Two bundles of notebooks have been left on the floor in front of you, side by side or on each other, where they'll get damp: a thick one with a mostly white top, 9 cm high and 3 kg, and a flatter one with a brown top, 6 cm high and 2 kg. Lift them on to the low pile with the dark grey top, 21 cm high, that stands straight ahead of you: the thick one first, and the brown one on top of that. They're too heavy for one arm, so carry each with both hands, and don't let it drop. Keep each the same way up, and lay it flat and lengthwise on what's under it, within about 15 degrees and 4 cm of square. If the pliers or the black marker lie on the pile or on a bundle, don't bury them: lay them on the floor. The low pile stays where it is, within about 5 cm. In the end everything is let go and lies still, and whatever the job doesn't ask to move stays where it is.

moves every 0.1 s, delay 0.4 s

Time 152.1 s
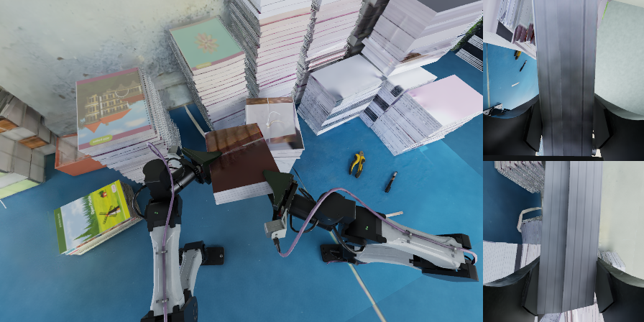C563 R514627307413517546493403522058 L481634329565518574499403524054

R515488528509502500490 L519482543508487502490
R516486530509502500490 L520479545509487502490
R514484528510502501490 L516476543511486502490
R514482531510502501490 L517475546512487502490
R514481534511501501490 L516474549512486501490
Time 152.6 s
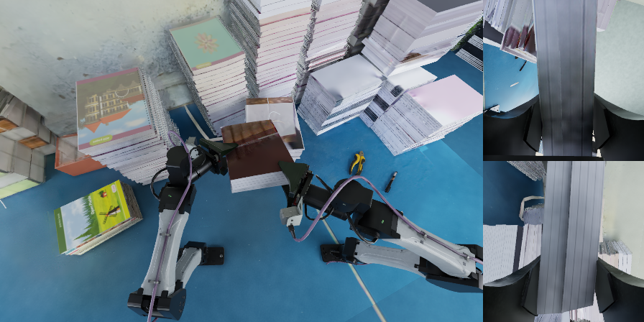C563 R525629314415520549493404527059 L494636338566524571502405530054

R511481533511501501490 L513474548513486501490
R509482536510501501490 L513475552513486501490
R508482542510501501490 L511476556513485501490
R505481540510501501490 L507475553513484501490
R503482544509501501490 L505477558513483501490
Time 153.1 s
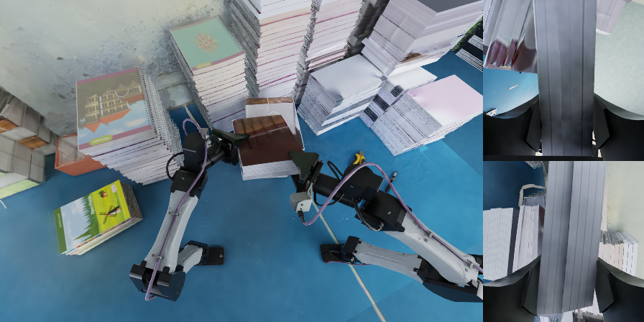C563 R533629323417521551493404528059 L503637348567527569504406533055

R503483547509501502490 L504477560513483501490
R503482544509501502490 L503477556513483501490
R502484547509501502490 L502478559513482501490
R502484549508501502490 L501479561513482501490
R501484546508501503490 L499479557513482501490
